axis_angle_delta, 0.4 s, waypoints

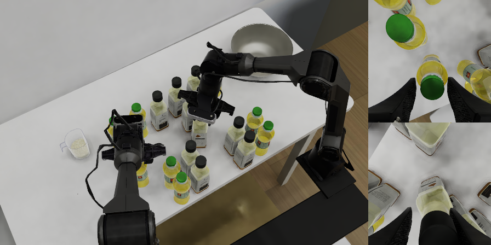R 256 -36 146, -9 16 -98, 78 62 3, 42. L 232 193 156, 19 -9 -98, -42 -91 0, 42. Camera -248 323 1150, 45 -26 -86, -50 -87 0

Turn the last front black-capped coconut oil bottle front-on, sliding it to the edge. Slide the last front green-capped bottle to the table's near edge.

right position: -0.4 -0.4 0.3; rotation: 0.79 -0.58 0.21 1.4; gripper: 0.0
left position: 0.0 0.0 -0.1; rotation: -0.51 -0.86 0.01 0.1; gripper: 0.0
